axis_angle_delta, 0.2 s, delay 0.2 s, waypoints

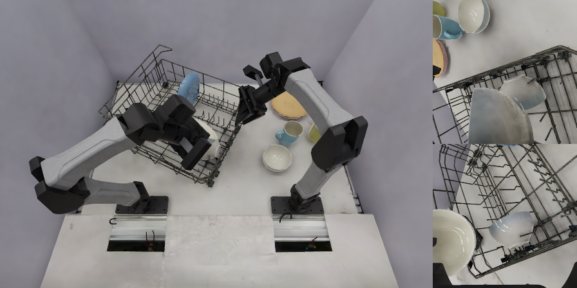R 242 -79 245, -8 72 -69, 41 -61 -68, 45. L 177 91 261, 24 -49 -84, -58 62 -53, 57. Camera -191 10 855, 49 0 -87, 0 -100 0

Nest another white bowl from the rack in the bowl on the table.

right position: -2.1 5.3 1.5; rotation: 0.39 0.89 0.25 7.7; gripper: 4.4
left position: -0.4 -0.4 1.7; rotation: -0.04 -0.77 -0.64 12.5; gripper: 4.7
